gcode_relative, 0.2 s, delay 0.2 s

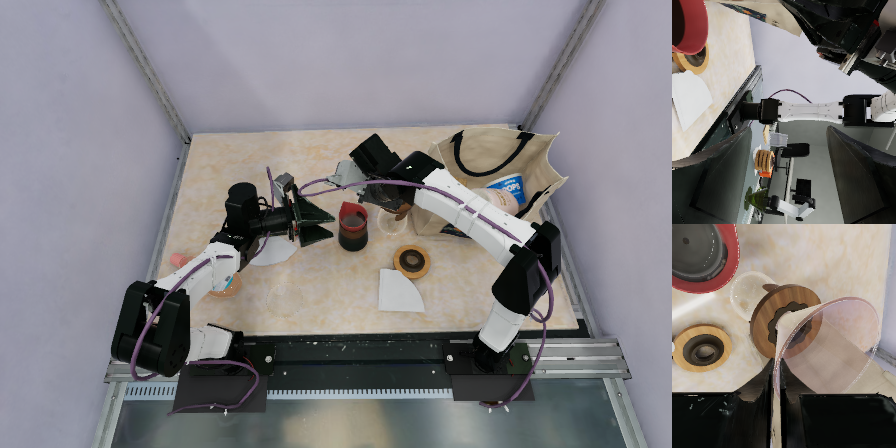R 337 -83 211, 52 11 -84, 83 -31 47, 4. L 250 64 229, 25 -96 -12, 0 -12 99, 66. Camera -172 16 942, 51 4 -86, 0 -100 -4

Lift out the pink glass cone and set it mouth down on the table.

T1 G91 G1 X-0.9 Y-0.2 Z21.7 A0.3 B-0.2 C-0.1 S0.0
T2 G91 G1 X6.1 Y1.3 Z5.7 A-1.1 B2.2 C-1.3 S66.3
